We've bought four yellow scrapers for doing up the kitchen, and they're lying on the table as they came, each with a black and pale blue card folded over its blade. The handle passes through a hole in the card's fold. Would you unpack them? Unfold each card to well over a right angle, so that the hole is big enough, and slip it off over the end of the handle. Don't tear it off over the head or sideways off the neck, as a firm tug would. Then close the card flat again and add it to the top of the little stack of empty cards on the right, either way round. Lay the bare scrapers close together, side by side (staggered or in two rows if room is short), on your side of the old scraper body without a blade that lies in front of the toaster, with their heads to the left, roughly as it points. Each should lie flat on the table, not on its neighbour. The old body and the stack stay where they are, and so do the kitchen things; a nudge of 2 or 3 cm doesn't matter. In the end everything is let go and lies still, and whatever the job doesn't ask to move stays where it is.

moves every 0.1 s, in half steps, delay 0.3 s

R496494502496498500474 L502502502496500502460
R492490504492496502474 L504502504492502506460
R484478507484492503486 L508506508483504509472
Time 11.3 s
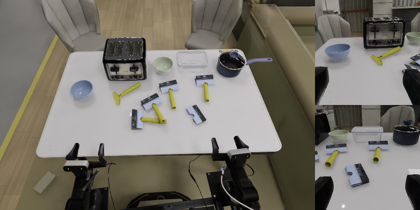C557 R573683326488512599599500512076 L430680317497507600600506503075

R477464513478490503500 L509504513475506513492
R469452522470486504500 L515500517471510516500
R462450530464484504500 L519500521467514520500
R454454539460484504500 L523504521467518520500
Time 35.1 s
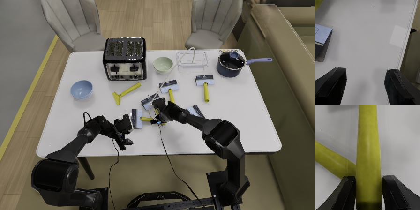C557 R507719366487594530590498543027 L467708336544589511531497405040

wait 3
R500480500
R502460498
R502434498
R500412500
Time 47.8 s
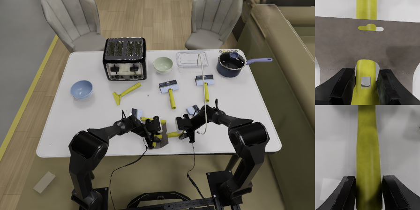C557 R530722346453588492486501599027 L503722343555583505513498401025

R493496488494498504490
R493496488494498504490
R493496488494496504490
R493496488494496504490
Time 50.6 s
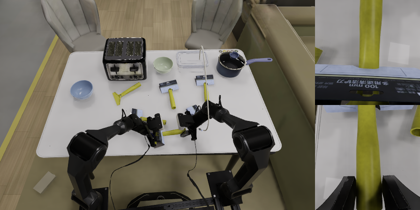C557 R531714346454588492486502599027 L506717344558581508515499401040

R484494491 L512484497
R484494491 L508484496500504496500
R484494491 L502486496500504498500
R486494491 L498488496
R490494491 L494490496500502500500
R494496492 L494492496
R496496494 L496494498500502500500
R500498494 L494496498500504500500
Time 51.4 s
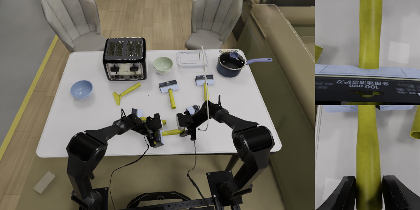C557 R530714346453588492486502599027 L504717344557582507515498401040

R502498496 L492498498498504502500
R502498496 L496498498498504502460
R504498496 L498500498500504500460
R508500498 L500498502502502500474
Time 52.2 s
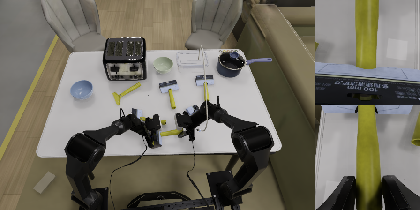C557 R528714345451587491486503599027 L503717342556583505513498401023

R512500501 L500496506
R512500501 L500496506
R512502501 L500496506
R512502501 L500496506
R512500501 L500496506
R512500501 L500498506
R512502501 L500498506
R512502501 L500498506
R512502499 L502498506
R512502501 L502498506
R512502501 L502498504
R512502501 L502498504
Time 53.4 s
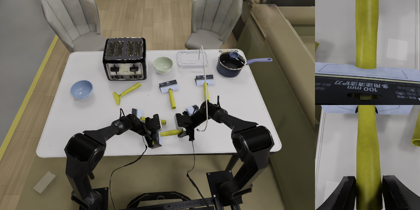C557 R528713345451587491486503599027 L503717342556583505513498401023

R512502499 L502498504
R512502499 L502498504500498498517
R512502501 L502498504500498498517
R512502501 L502498504500498500514
R514504505
R514504505
R514504505
R514506505
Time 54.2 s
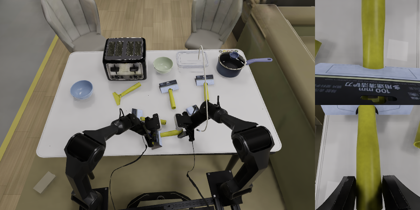C557 R527713344451586489485504599027 L503717343556582506514498401039

R514506505
R512504505
R512516505 L496500498502502498500
R512528505500502496490 L490500497
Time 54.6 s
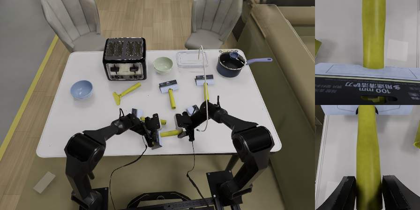C557 R527713344451586489485504599027 L503717343556582506514498401039

R510538503 L486500495
R508548502 L484502495
R508552504502502494490 L486500497
R510550505502500494490 L492496498
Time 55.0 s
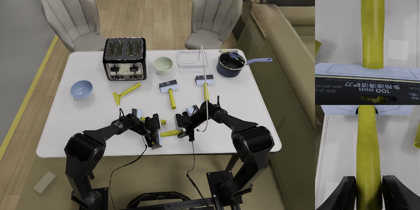C557 R527714344450586489485503599027 L502717343556582506513498401039

R510544505502502494490 L498492498
R510538505502502494490 L500492496
R512530505502502494490 L500492496
R514524507502502494490 L500492494
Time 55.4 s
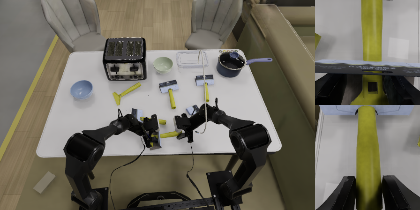C557 R526718344450586490485503599027 L500718343556583506512499401039

R514522507500504494490 L514490497498500494500
R516522505500504494490 L530488500500500492500
R516522505500504492490 L540488502500500492500
R516522505500504492490 L544488505500500492500
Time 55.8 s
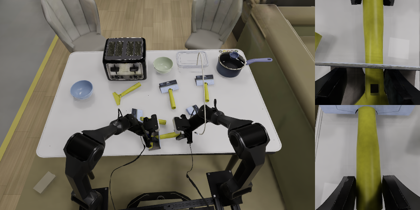C557 R526719344450586490484502599027 L500718343556583506513499401039

R514520505500502494490 L544488505500498492500
R516520505498502494490 L540486502498498492500
R516520503498502494490 L534486502498498494500
R514520503498502494490 L526486500498498494500
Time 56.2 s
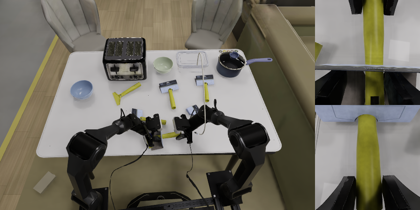C557 R526719344450586491485501599027 L506718344558582507513499401039

R514518503498502494490 L524484499500498494500
R514518503498502494490 L524484499
R514518501498502494490 L522484499
R514518501498502494490 L518486499
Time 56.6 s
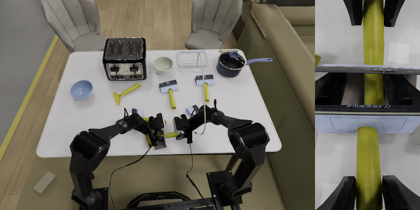C557 R526720344450586491485501599027 L508718344558581507513499401039

R514518503498502494490 L514486499
R514518503498502494490 L506488496
R514518501498502494490 L500488494498500496500
R514518503498502494490 L500488494
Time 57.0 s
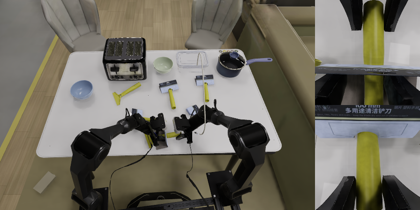C557 R526720344450586491485501599027 L509718345558581507513499401039

R514518501498502494490 L502488492
R514518501498502494490 L505488490
R514518503498502494490 L505488490
R514518503498502494490 L505488490
R514518503498502494490 L502488492
R514518503498502494490 L504488492
R514518501498502494490 L505488490
R512516503500502494490 L504488492
R512512503 L504488492
R510512503 L504488492
R510510503 L505488490
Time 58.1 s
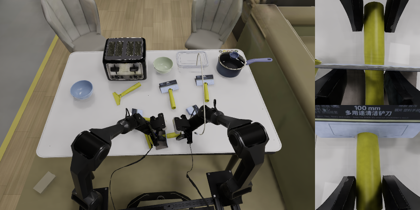C557 R526721344450586491485502599027 L509718345558581507513499401039

R510510503 L505488490
R510510503 L502488492
R510510503 L502490492
R510510503 L502490492
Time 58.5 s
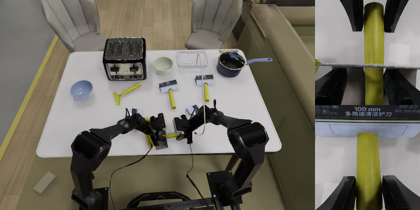C557 R526721344450586491485502599027 L510718345558581507514499401039

R510510503 L502488492
R508508502 L503490490
R508506502 L503490490
R506506502 L502490492
R506506502 L502488492
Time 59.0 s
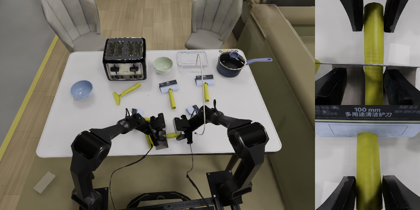C557 R526721344451587491485502599027 L510718345559581507513499401039

R506506502 L504488492
R506504502 L504488492
R506504502 L502488492
R506504502 L502488492
R506504502 L502488492
R506504502 L504488492
R504504502 L504488492
R504504502 L502490492
L502492494
L502492494
L502492494
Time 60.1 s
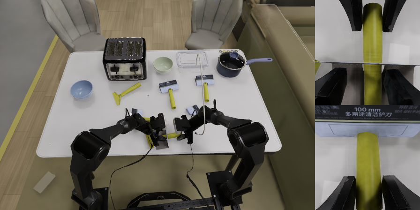C557 R527722344452587491485502599027 L510717344559581507513499401039

L502492494
L502492494
L502494494
L502498496
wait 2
L486500499500500502500
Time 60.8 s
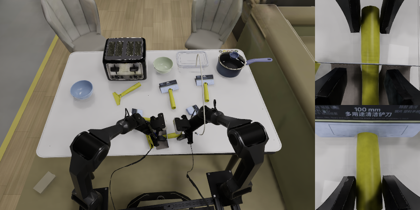C557 R527722344452587491485502599027 L510716344560580507513498401039

L472498496500500504500
L458504494500500508500
L454510493500500508500
L456514493498500508500
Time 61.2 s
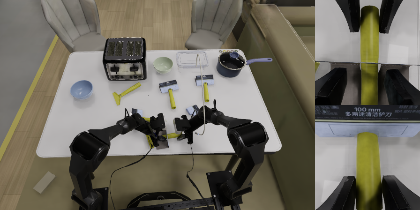C557 R527722344452587491485502599027 L509716343559580507514498401039

L470512494498502506500
L480516497500502506500
L486520497500502506500
L486522497500502506500
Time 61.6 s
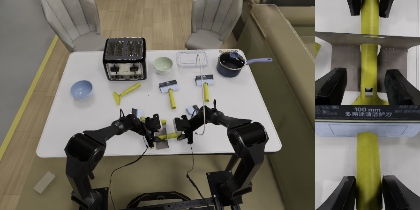C557 R527722344452587491485502599027 L502717343557582506514498401039

L486524501500500506500
L486524503
L488528503
L490532503
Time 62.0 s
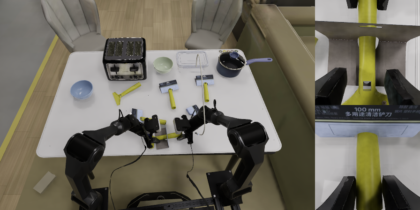C557 R527722344452587491485502599027 L501718342556583505513498401039

L492528504
L494520504500498504461
L494516504500498504461
L494514502498498504476
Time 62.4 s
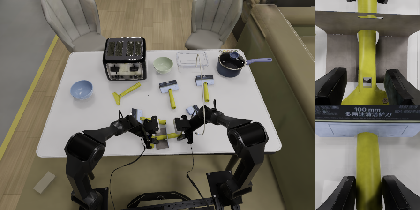C557 R527722344452587491485502599027 L500720342555583506512498401032

L494514504
L494516502
L494516502
L494514504
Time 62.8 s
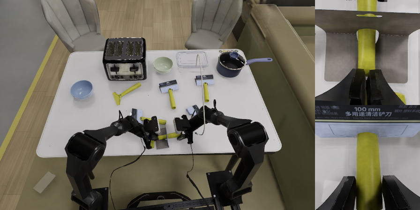C557 R527722345452587492486502599027 L500720342555583506513498401000

L494514502
L494514504
L494514504
L496514502
L494516502
L494514504
L494514504
L494514504
L496514502
L494516502
L494514504
L496514502
L496514502
L496514502500500504540
L496514502500500504540
L496514504500500504529
L496510504500500502509
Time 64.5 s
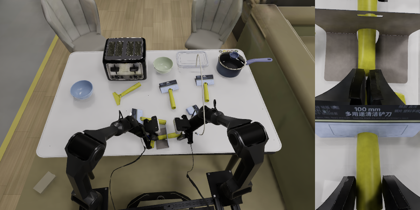C557 R527722345452587492486502599027 L500721342555583506513498401021

L496508502
L498508502
L498508502
L498514502
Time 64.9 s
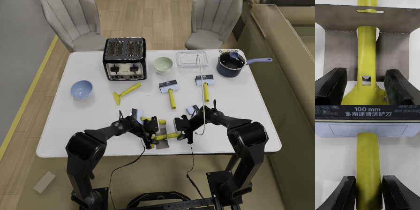C557 R527722345452587492486502599027 L500721342554584505513498401039

L498520502
L498524502500500504500
L496526502
L496522500
L498520500
L496520498
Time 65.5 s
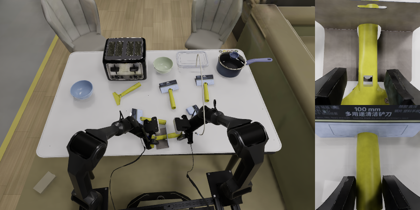C557 R527722345452587492486502599027 L500723342554584506513498401039

L496520498
L494518498
L494518498
L494518498
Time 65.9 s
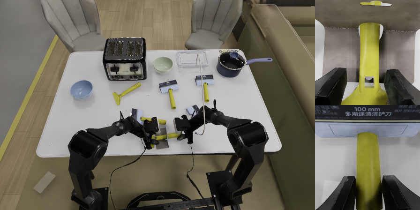C557 R527722345452587492486502599027 L500724342555584506513498401039

L496512498
L496506498
L496508498500500502460
L496508500500500502460
L494508500502502504475
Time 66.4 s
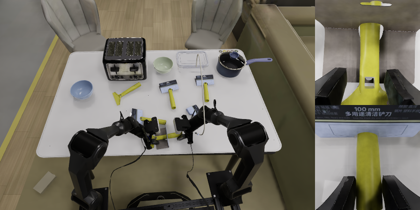C557 R527722345452587492486502599027 L500724342555584506514498401039

L494510502500500504477
L494510502502500504477
L494508502502500502477
L494508502
